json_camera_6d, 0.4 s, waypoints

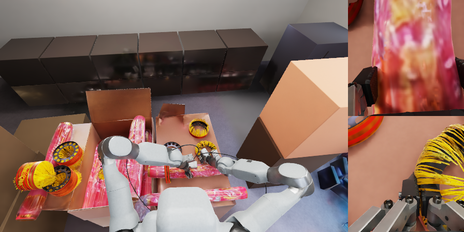R 175 296 1237, -41 3 91, 81 -45 38, 5. L 122 382 1137, 39 51 76, 9 80 -59, 71. Camera 1901, 1 -65 -76
{"right": {"position": [0.175, 0.296, 1.237], "rotation": [-0.418, -0.895, -0.159, 0.809, -0.446, 0.382], "gripper": 0.005}, "left": {"position": [0.122, 0.382, 1.137], "rotation": [0.916, -0.300, -0.267, 0.091, 0.803, -0.589], "gripper": 0.071}}

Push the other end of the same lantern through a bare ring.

{"right": {"position": [0.186, 0.269, 1.203], "rotation": [-0.336, -0.929, -0.158, 0.813, -0.370, 0.449], "gripper": 0.000}, "left": {"position": [0.119, 0.368, 1.117], "rotation": [0.910, -0.306, -0.279, 0.090, 0.804, -0.588], "gripper": 0.030}}
